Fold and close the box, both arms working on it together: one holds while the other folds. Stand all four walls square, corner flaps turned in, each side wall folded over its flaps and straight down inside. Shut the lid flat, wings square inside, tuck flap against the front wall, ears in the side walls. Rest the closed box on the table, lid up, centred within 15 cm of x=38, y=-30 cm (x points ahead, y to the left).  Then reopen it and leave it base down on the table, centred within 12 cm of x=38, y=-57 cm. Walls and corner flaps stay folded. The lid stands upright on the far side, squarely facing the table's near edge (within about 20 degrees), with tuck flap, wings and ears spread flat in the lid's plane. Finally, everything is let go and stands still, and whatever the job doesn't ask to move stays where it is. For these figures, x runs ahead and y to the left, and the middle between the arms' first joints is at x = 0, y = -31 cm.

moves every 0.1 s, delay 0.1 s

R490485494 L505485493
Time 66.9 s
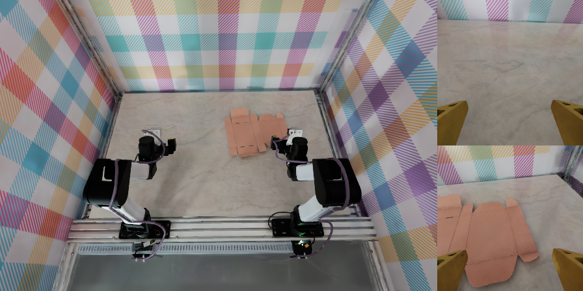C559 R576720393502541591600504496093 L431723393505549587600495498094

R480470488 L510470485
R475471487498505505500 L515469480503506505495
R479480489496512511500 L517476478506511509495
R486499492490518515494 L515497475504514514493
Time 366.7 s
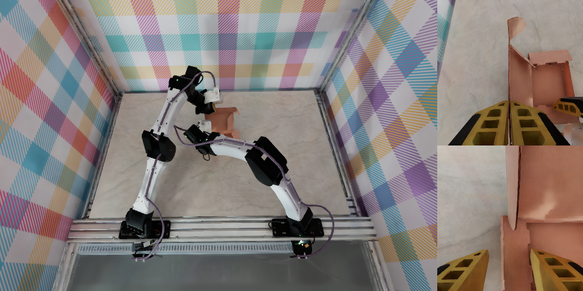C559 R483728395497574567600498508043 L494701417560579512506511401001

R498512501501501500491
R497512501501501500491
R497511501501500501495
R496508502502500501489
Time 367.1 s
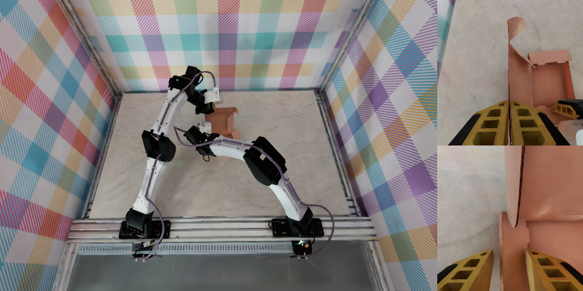C559 R483731395498575566600497507033 L494701417560579512506511401001

R496507501502500501490
R497507501502500501484
R498507500501500501489
R498506500501500500491
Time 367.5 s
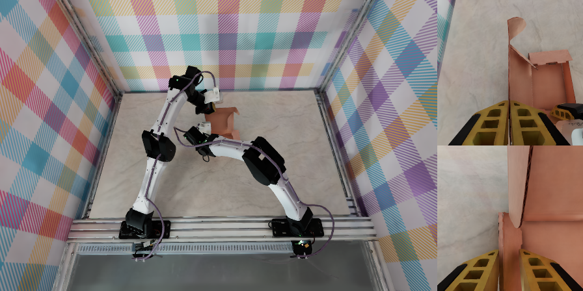C559 R482732396497575567600498507013 L494701417560579512506511401001

R499506499
R499506499
R499505499
R499505499
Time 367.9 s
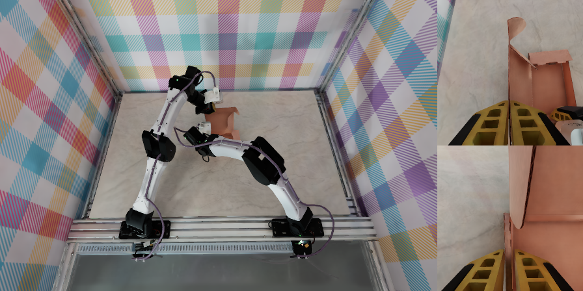C559 R482732396497575567600498507009 L494701417560579512506511401001

R499504499
R499502499
hold
hold
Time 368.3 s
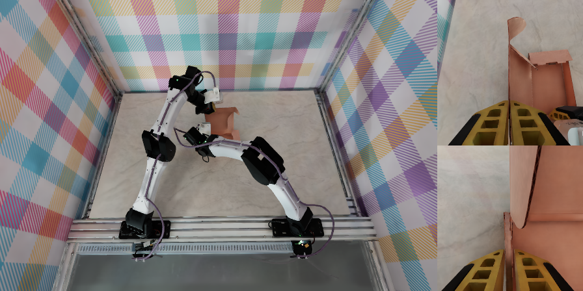C559 R482733396497574567600498507009 L494701417560579512506511401001

hold
hold
R500501499500500500492
R500501499500500500492
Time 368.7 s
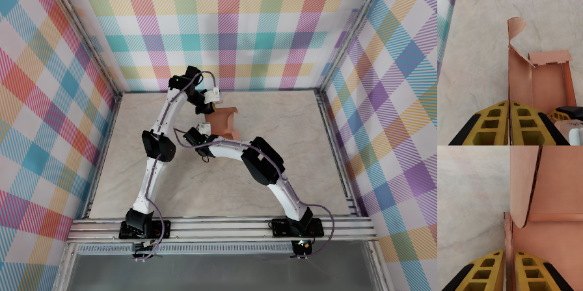C559 R482733396497574567600498507007 L494701417560579512506511401001

R501501499500500500495
hold
hold
hold
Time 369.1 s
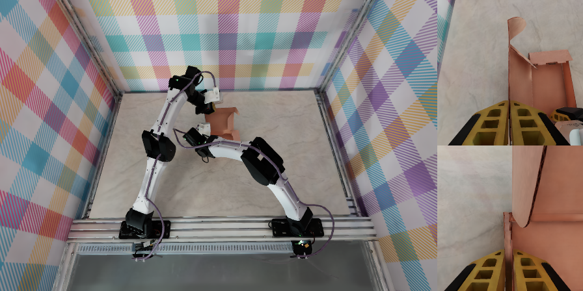C559 R482733396497574567600498507006 L494701417560579512506510401001

hold
hold
hold
R501500499499500500514
R501500499499499500506
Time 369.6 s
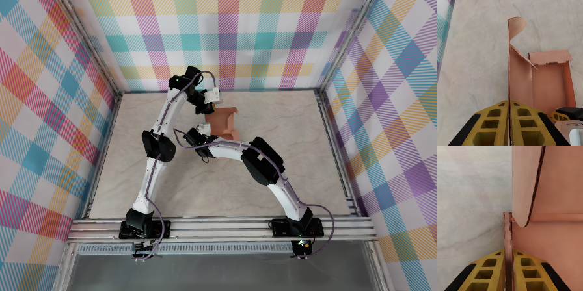C559 R482733396497573568600498506006 L494701417560579512506510401001

R501499499499499500512
R499497500500500500505
R498495501500500501514
R498495501500499501510
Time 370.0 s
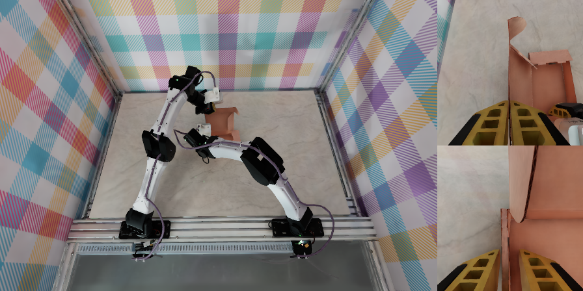C559 R482734395498574567600497506023 L494701417560579512506510401001

R498490500500499501505
R498486499
R498482497
R498477496
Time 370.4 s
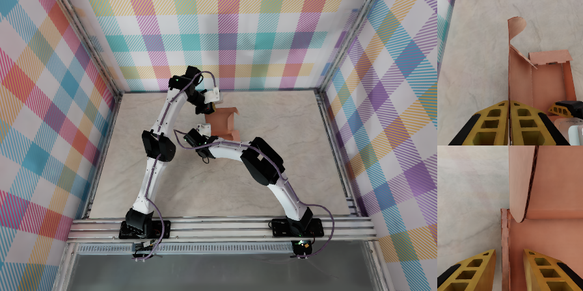C559 R482734395498574567600497506028 L494701417560579512506510401001

R498471493
R497464491
R497456490
R497451490502501503500
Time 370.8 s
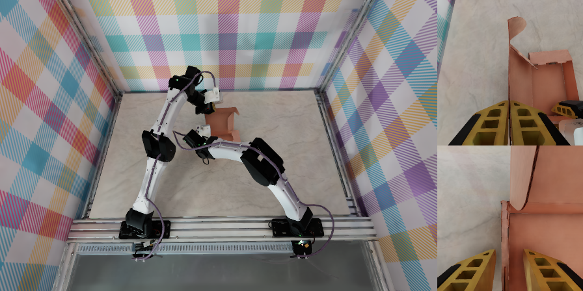C559 R482733392499576565600495508028 L494701417560579512506510401001

R512455494503501507512
R528461498503502510512
R536469500502502510506
R538473506503501513512
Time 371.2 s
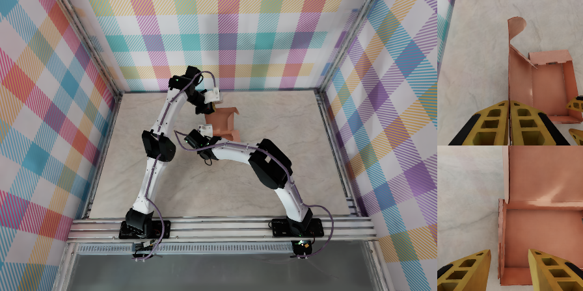C559 R487727388497576565600497508040 L494701417560579512506510401001

R537475510503500515512
R532477507503499513507
R528473510504498517514
R527470511504497521514
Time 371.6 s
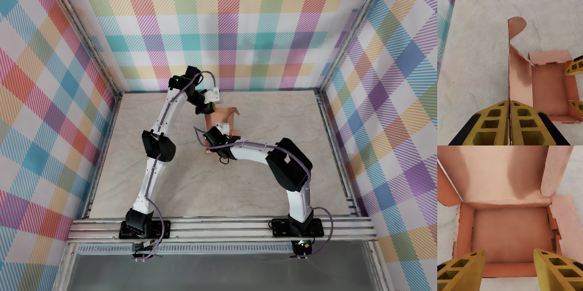C559 R502724389492576564600507504058 L494701417560579512506510401001

R529472510503497522508
R531471513503497523515
R528471513504496524514
R524473510504495523507
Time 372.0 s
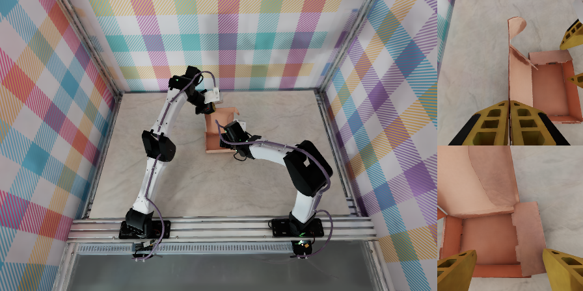C559 R515722391482575563597523501075 L494701417560579512506510401001

R512475507504495517500
R498484508505494514500
R491493509505494511500
R491501508504495509500
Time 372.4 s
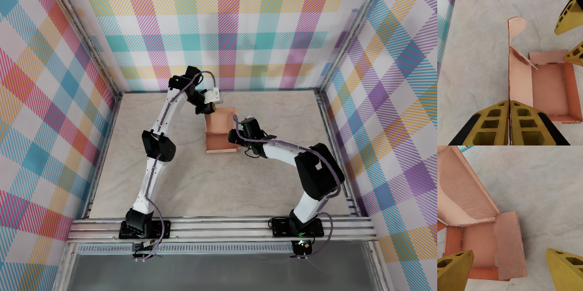C559 R522720393472572563593536501079 L494701417560579512506510401001

R493501508503496507500
R496505509503497506500
R498508507502498505500
R499509507502498504500
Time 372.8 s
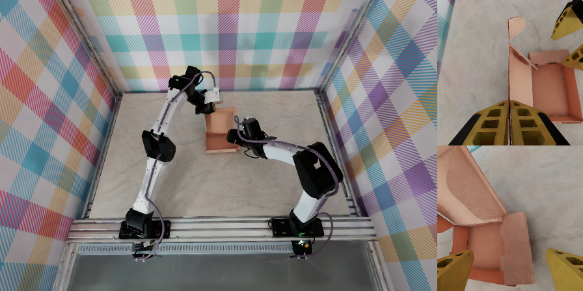C559 R520722394466570563591541504079 L494701417560579512506510401001

R499508507501498504500
R499506508502498504500
R499506507502498505500
R499506506502498504500
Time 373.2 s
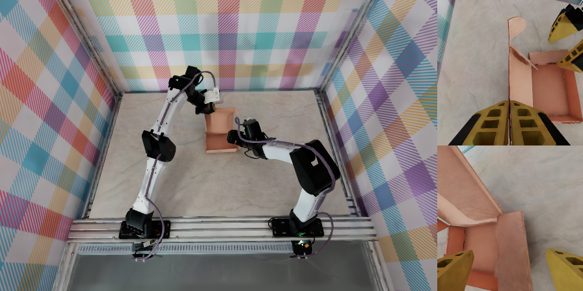C559 R520725395465569563590543504079 L494701417560579512506510401001

R498504505501498504500
R498501505502498503500
R498499505502499503500
R499498504502499503500
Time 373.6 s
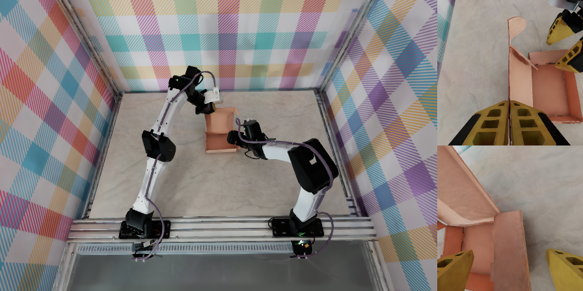C559 R520726396463569562590544504079 L494701417560579512506510401001

R499499504
R500499503
R500500503
hold
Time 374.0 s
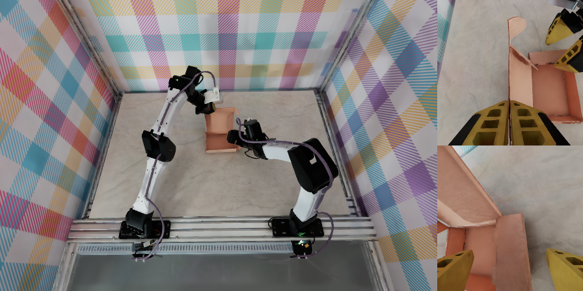C559 R520726396462568563589546505079 L494701417560579512506510401001

hold
hold
hold
hold
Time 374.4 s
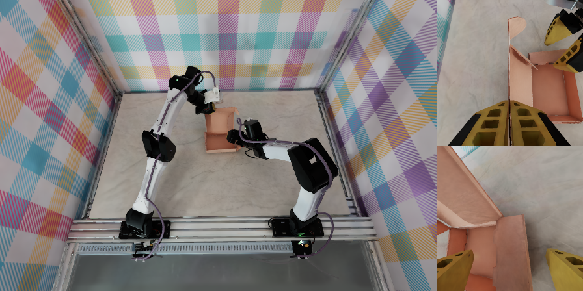C559 R520726397461567563588546506079 L494701417560579512506510401001

hold
R497502500
R493504501499499499500
R489505502
R486504504499499499500
R487497505
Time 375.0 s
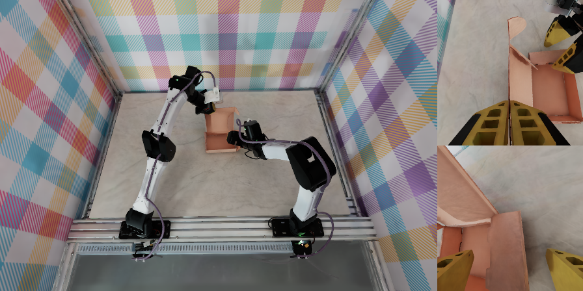C559 R520729396462569561589545504079 L494701417560579512506510401001

R484491507501500501500
R485489508500500501500
R486491507
R487494504499500497488
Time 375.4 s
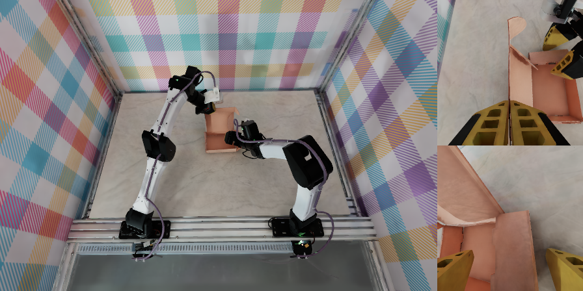C559 R516729398460568561589546506079 L494701417560579512506510401001

R488497501499501494488
R488498501499501491484
R491498503500502489490
R496498503500502491495
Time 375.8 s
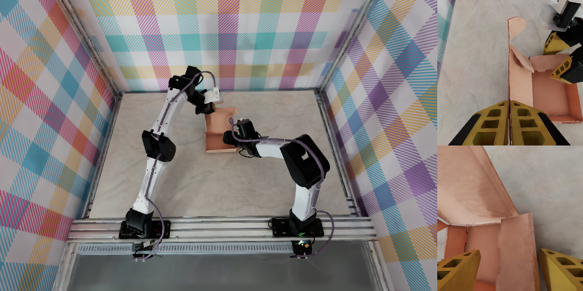C559 R512729398462570560590542508059 L494701417560579512506511401001

R500498503500502492500
R501497502500502495500
R500496502500502495500
R499496502501502496500
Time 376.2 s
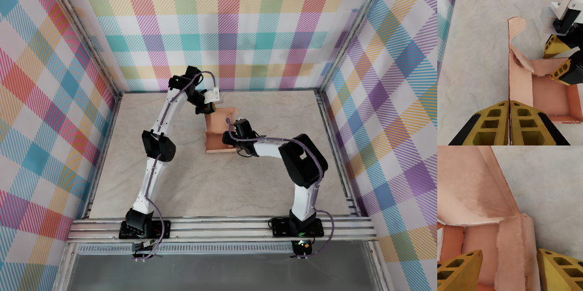C559 R513730398465572560592540507059 L494701417560579512506511401001

R499496503501501496500
R499496503501501497500
R500498502
hold
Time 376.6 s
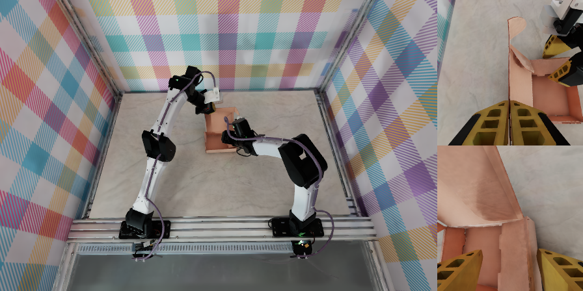C559 R512728398467572561593537506059 L494701417560579512506511401001

R501502499
hold
hold
hold
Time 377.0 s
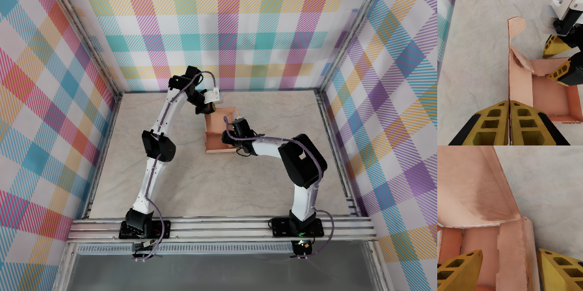C559 R512729398468573561593536506059 L494701417560579512506511401001

hold
R502500500500500501490
R504501499500500501490
R507501499500501501484
R508502499500501501489
R506502499500500497491
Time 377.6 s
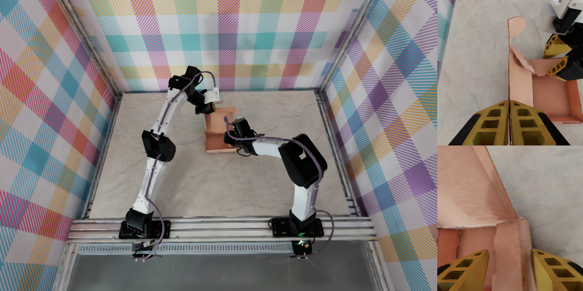C559 R514729399470574561594535504039 L494701417559579512506511401001

R504503498501499493500
R504503498501499489500
R503504498501500486500
R504505500501500483492
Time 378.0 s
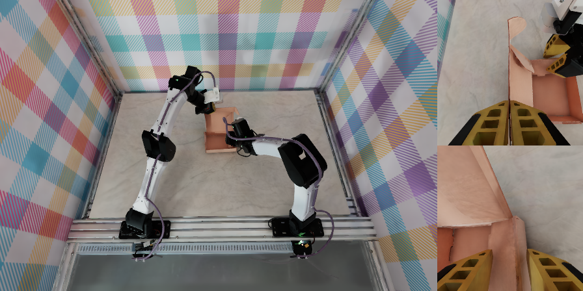C559 R514730398474575561596529506036 L494701417559579512506511401001

R507508500501501480492
R506507500500500485495
R505506499500500484493
R507505498500500483493
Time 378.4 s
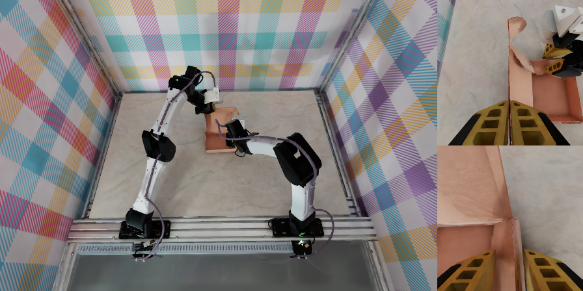C559 R515731399488577562599511506025 L494701417560579512506511401001

R506504498500500486500
R504503497500500491500
R504502497500500495500
R504502498
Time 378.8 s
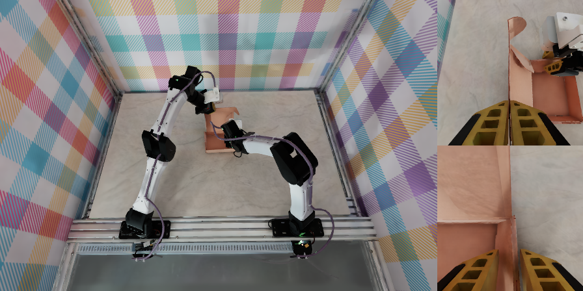C559 R516732399495578563600501507021 L494701417560579512506511401001

R503502499
R503502499
R503502499
R502502499
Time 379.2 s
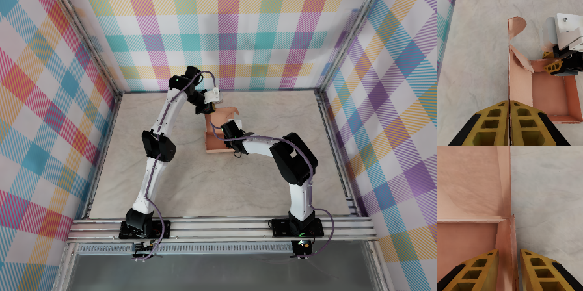C559 R516732398496578563600499507021 L494701417560579512506511401001

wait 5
R501501499
R502501499
R502501499499500501492
R503501500499500501492
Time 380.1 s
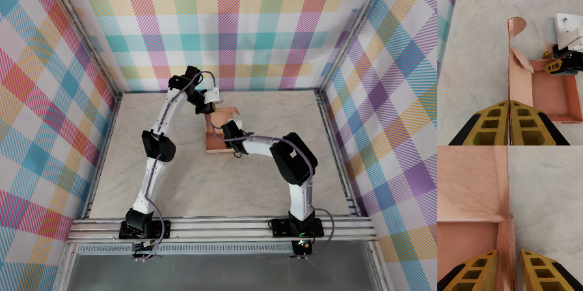C559 R517732398497578563600498507019 L494701417560579512506511401001

R503501499499500500492
R502501499
hold
hold
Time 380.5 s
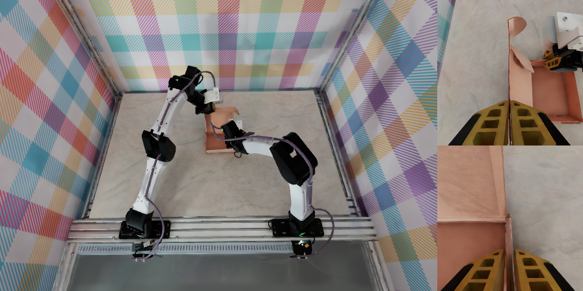C559 R517732398498578563600497506009 L494701417560579512506511401001

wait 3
R499501499
R499501499
R499500498
R499500498
R499500499500500501492
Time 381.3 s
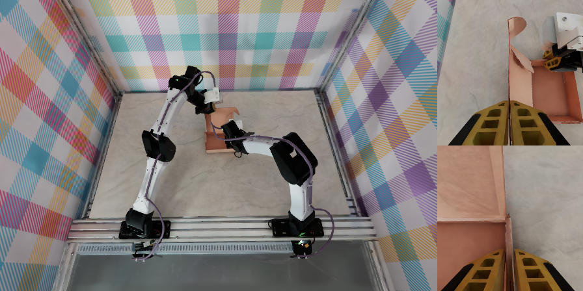C559 R517733398498578563600497506009 L494701417560579512506511401001

R500500499500500501492
R500500499500501501495
hold
hold
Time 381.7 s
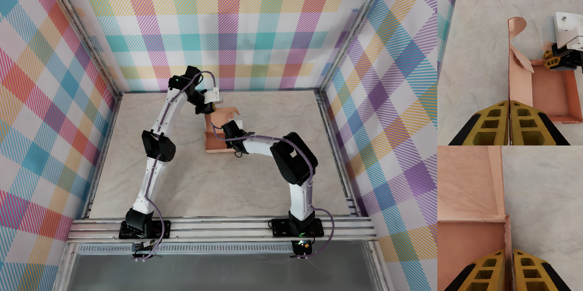C559 R518733399498578563600497507006 L494701417560579512506511401001

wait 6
R500500499500501501514
R500499499500501501507
R500499500500501501516
R500495503502501500509
R500487502503500500509
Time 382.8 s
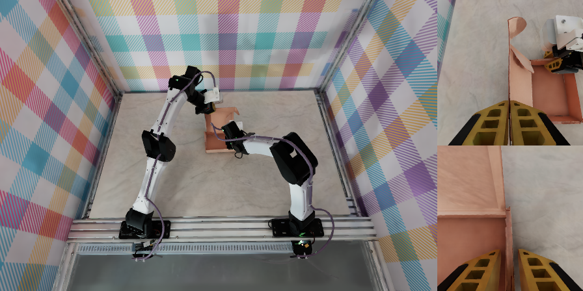C559 R517734397497579561600499507023 L494701417560579512506511401001

R500480500504500499500
R501468495509500500500
R501457490514500500500
R495456495519501500507
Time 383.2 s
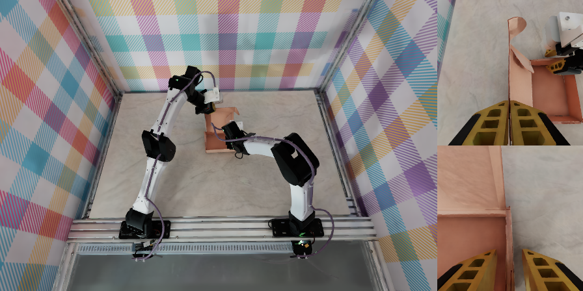C559 R518731394496578562600499508026 L494701417560579512506511401001

R488459507524501500507
R485465516526502501509
R487469516527503500505
R488470521525509496500
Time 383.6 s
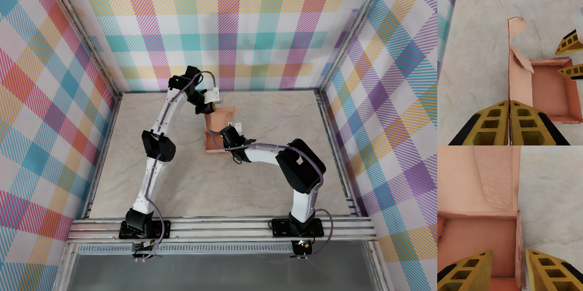C559 R513724394494566575600500509037 L494701417560579512506511401001

R489473523523515493500
R491480525520519491500
R494485524517520491500
R499486520515519492500
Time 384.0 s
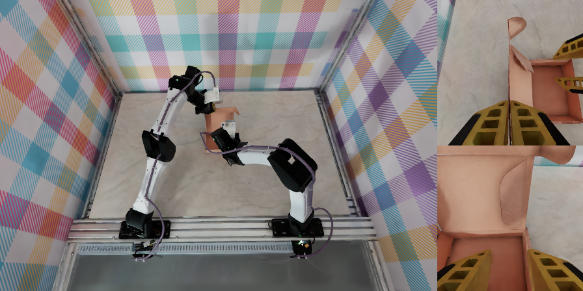C559 R508721399505553584600493498037 L494701417560579512506511401001

R503487514512515494500
R503489510510514494500
R502493509508513493500
R499494510508514492500
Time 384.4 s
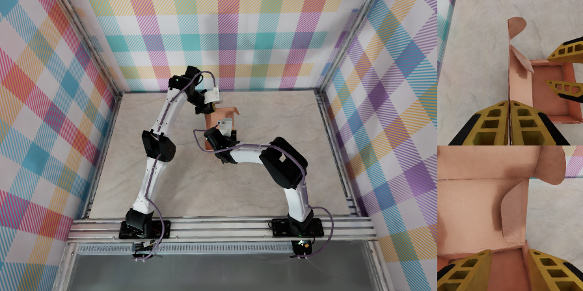C559 R508718402516545588599491486037 L494701417560579512506511401001

R499496509508514491500
R503498505506511492500
R505498502504509493500
R506498500503506493500
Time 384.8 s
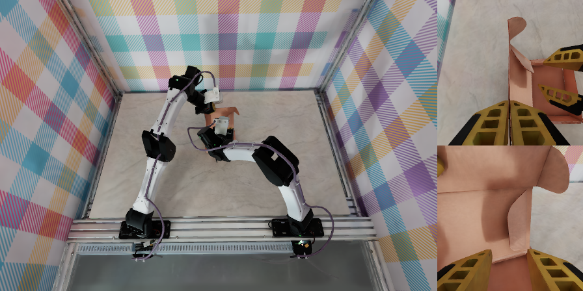C559 R506717404524541588597489478037 L494701417560579512506511401001

R504498501502505494500
R503499501502504495500
R502499501502504495500
R502499501502503496500
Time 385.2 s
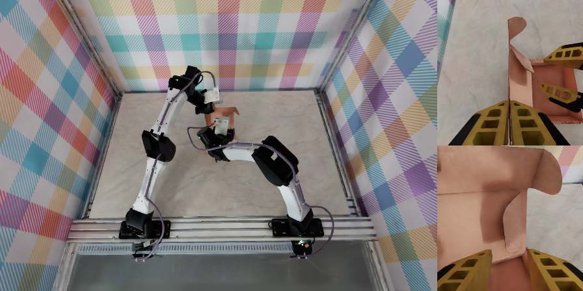C559 R507717405528539588596487476037 L494701417560579512506511401001

R501500500501502497500
hold
hold
hold
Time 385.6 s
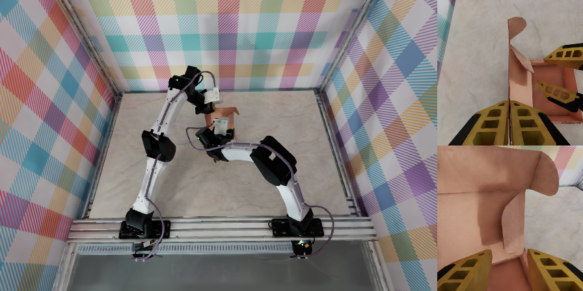C559 R508717405530537588595485473037 L494701417560579512506511401001

hold
hold
R501502505498501500500
R502503508496502501500
R503504510495503501500
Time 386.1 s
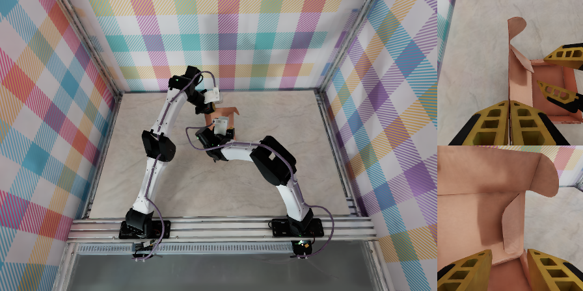C559 R507716405531537587595485473037 L494701417560579512506511401001

R505505507495502501500
R507507506496502501500
R509509506496502501500
R508508507497501501500
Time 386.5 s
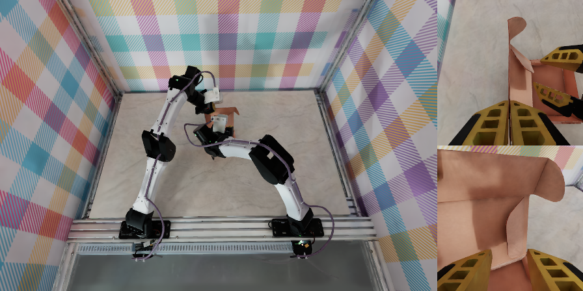C559 R507716407533539586594484471037 L494701417560579512506511401001

R507507508
R507505507
R507505506
R505505505
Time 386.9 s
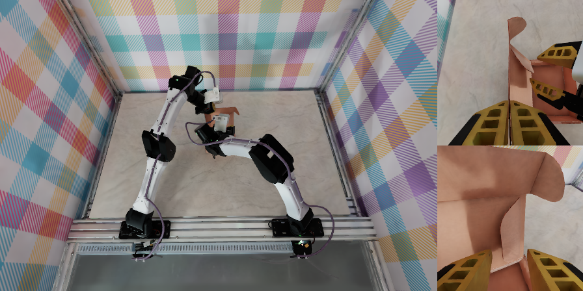C559 R509717408535539585594483470037 L494701417560579512506511401001

R504505504
R502505503
R502505502
R502505502
R502505503
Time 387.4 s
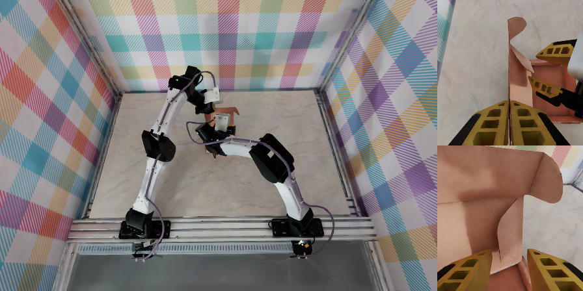C559 R509717408535539585594483469037 L494701417560579512506511401001

R502505502
R502503501
hold
hold
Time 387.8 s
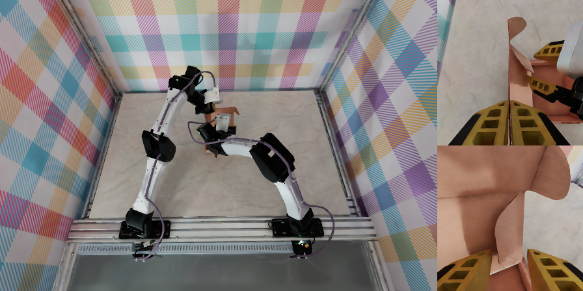C559 R510719409533541585594483471037 L494701417560579512506511401001

R499497500
R500497500
R500497500
R500497500
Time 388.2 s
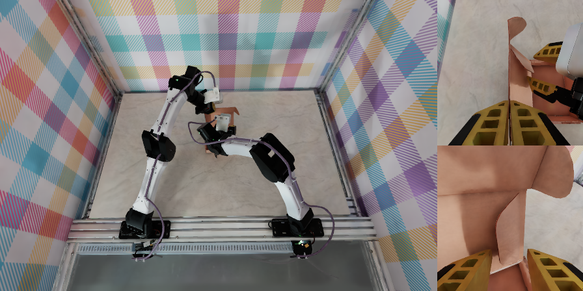C559 R510719409533542585594484471037 L494701417560579512506511401001

R500497499
R500497500
R500497500
R500497500
R500497500
R500497500
R500497500
R500497500
R500498500
R500497500
R500498500
R504497500499500500500
R507497501498500501500
R509496500
R510497498
R510497496
R508498494
R507498494
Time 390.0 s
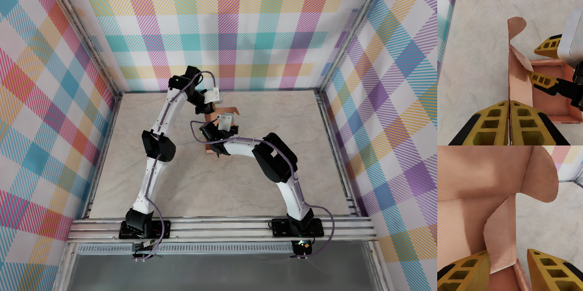C559 R513718409533542584594484471037 L494701417560579512506511401001

R507497495
R507496495
R508495495
R507496496
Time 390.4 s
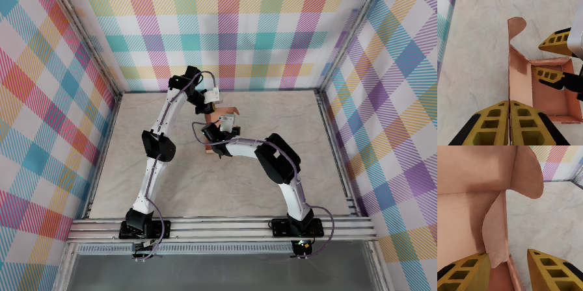C559 R515718406534543584594483471037 L494701417560579512506511401001

R507495498500498502500
R506496499500497503500
R506496499500496503500
R505495499501496503500
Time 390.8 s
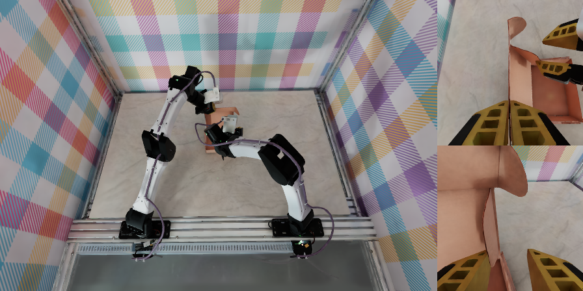C559 R518717405533544584594482472037 L494701417560579512506511401001

R501495500501497503500
R499496502501498503500
R497497503501498503500
R498497502501498503500
